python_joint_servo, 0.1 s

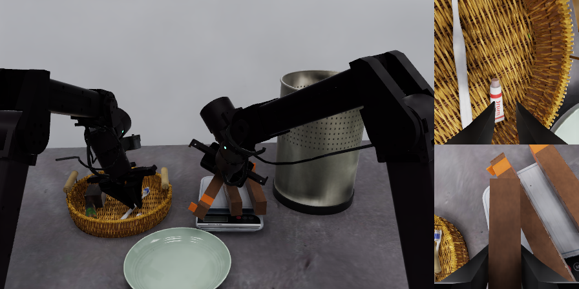R joints 39 111 81 -19 19 58, 431 -31 117, 67 14 -73, -28 -86 -42, 24. L joints -12 126 103 -63 18 7, 419 163 52, -2 -32 -95, -34 -89 31, 18. Camera -327 3 545, 91 -3 -42, -3 -100 0
right.servo_j([0.683, 1.934, 1.409, -0.329, 0.335, 1.007])
right.gripper.move(0.024)
left.servo_j([-0.205, 2.197, 1.797, -1.092, 0.307, 0.130])
left.gripper.move(0.018)

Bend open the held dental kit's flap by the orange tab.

right.servo_j([0.702, 1.888, 1.312, -0.236, 0.355, 1.075])
right.gripper.move(0.018)
left.servo_j([-0.208, 2.167, 1.854, -1.213, 0.350, 0.161])
left.gripper.move(0.000)
